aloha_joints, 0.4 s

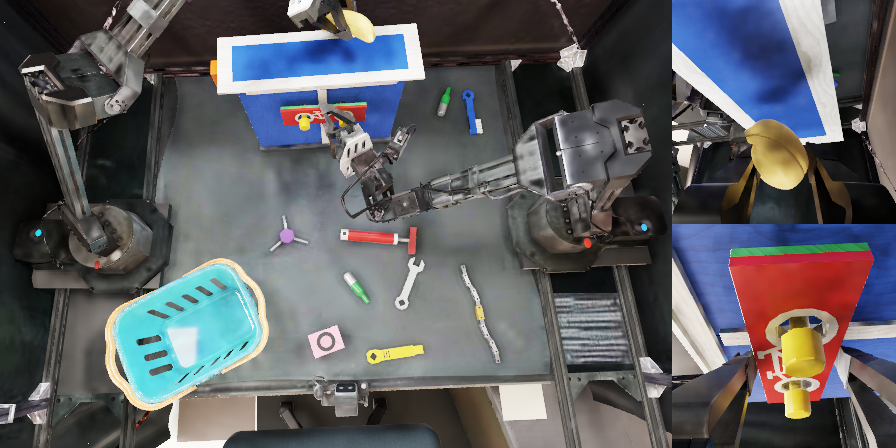R joints -1 26 22 69 -73 51, 201 18 171, 90 44 0, 0 0 -100, 50. L joints 44 29 -47 147 -85 -126, 288 -27 302, -20 -61 -77, 95 -30 -1, 30. Camera -182 14 814, 25 -1 -97, -5 -100 -1
[0.760, 0.504, -0.822, 2.565, -1.479, -2.204, 0.47, -0.013, 0.446, 0.389, 1.213, -1.275, 0.884, 0.77]

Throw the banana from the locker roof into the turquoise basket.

[0.760, 0.504, -0.822, 2.565, -1.476, -2.205, 0.31, 0.006, 0.446, 0.390, 1.226, -1.287, 0.881, 0.60]
